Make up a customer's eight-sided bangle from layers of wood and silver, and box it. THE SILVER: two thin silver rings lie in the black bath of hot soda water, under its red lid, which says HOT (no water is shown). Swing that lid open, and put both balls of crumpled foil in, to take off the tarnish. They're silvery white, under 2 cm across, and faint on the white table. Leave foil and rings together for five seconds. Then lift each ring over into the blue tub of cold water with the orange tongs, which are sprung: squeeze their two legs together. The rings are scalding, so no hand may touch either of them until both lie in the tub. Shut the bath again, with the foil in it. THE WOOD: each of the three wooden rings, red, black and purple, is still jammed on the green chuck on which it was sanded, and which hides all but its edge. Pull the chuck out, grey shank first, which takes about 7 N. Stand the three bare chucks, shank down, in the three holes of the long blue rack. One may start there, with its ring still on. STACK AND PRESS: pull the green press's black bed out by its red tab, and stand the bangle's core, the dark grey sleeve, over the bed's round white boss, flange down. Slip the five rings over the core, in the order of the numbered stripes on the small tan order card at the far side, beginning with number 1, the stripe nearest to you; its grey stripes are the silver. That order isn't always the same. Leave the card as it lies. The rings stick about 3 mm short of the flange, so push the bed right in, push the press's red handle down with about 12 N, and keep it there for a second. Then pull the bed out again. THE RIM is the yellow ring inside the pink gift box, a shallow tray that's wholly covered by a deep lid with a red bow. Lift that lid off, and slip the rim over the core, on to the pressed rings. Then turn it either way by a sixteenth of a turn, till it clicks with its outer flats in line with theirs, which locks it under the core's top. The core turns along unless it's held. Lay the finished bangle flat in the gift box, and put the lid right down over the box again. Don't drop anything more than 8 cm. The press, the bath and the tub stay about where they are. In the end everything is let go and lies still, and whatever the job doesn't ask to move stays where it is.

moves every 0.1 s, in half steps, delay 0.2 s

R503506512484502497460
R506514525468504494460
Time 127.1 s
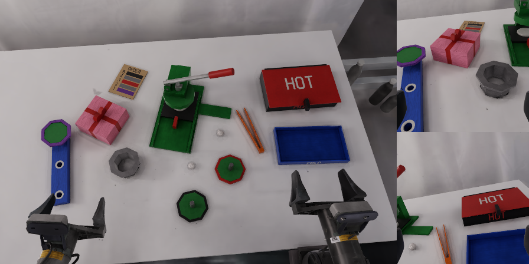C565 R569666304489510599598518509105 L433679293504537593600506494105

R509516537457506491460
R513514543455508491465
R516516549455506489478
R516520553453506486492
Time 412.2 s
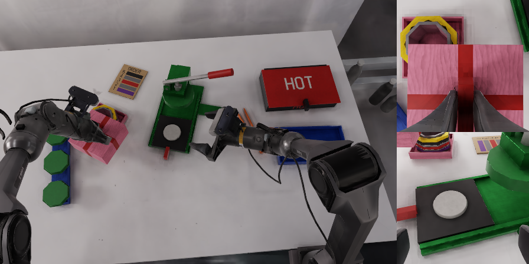C565 R502698345420547537542500591095 L434687340516593533589500455012

L494486526
L494486524504502500490
L492486521
L493486519
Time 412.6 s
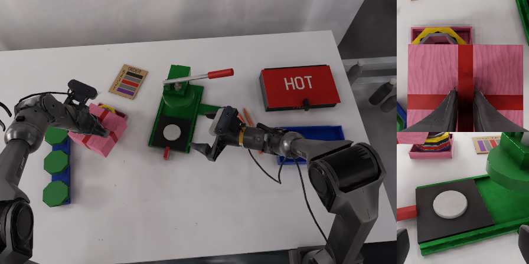C565 R502698345420547537542500591095 L433687344517593534589501454012

L495484520504502500490
L497484514
L499484510
L500484506
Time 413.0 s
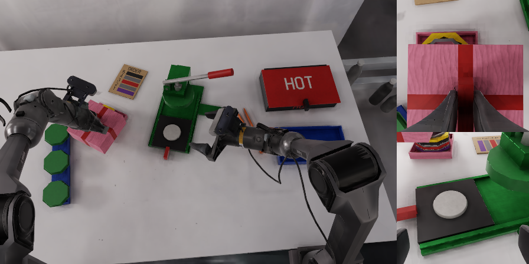C565 R502698345420547537542500591095 L432688347516593534589501454012

L500484506
L500484504
L500484504
L500488504
L500490504
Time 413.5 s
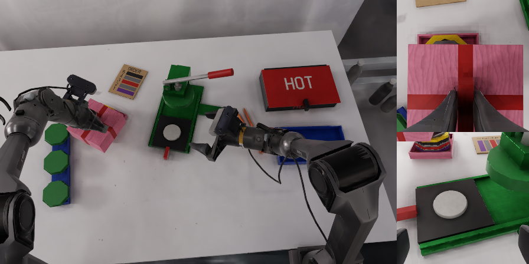C565 R502698345420547537542500591095 L432687347517593534589501453012

L500492502
L500494500
L500496500
L500496500
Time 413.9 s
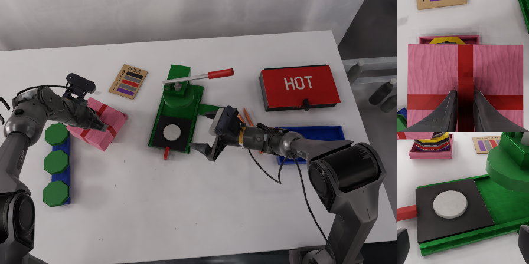C565 R502698345420547537542500591095 L432686348517592534588501453012

L500496500
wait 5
L499502520510498499490
L495506542518496499490
L494508552522496500490
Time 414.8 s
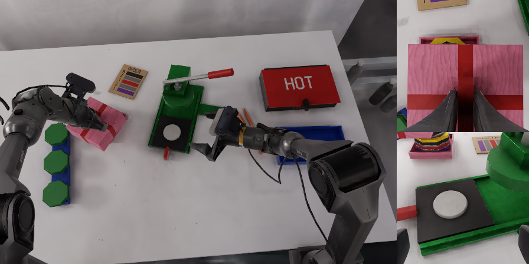C565 R502698345420547537542500591095 L432686348517592535588502453012

L492514550518496499490
L494526532508496501490
L495534516500498500490
L495538508496498502490
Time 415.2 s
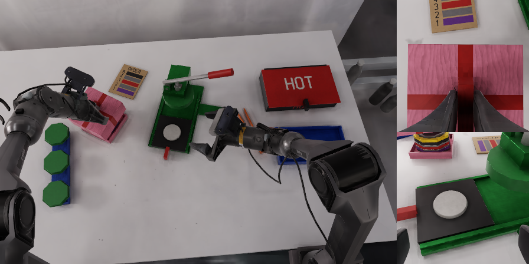C565 R502698345420547537542500591095 L432685355517587545589506455012

L498542504492498501490
L498544504492498499490
L498546502492498501490
L496544502492498501490
